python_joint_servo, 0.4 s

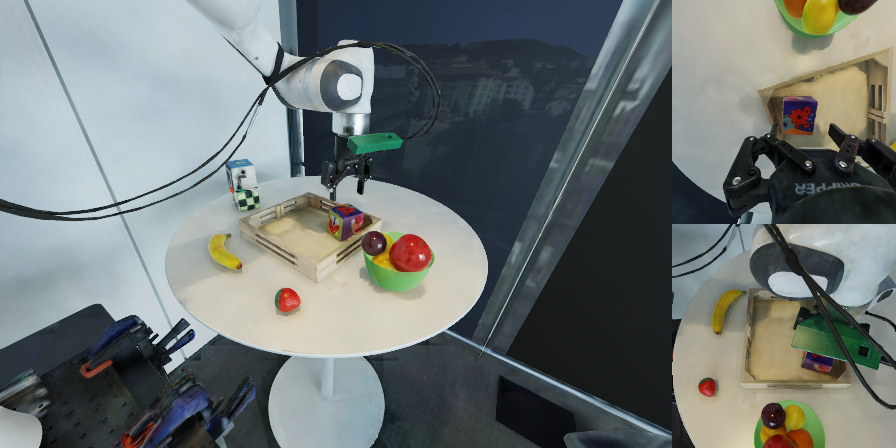R joints -6 35 -1 -87 1 123 -74, 702 -79 120, 0 0 -100, -93 38 0, 88. Camera 155 -410 397, 72 48 -49, 57 -82 3
arm.servo_j([-0.099, 0.619, -0.018, -1.518, 0.019, 2.139, -1.297])
arm.gripper.move(0.088)

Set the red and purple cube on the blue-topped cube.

arm.servo_j([-0.098, 0.691, -0.021, -1.546, 0.021, 2.256, -1.285])
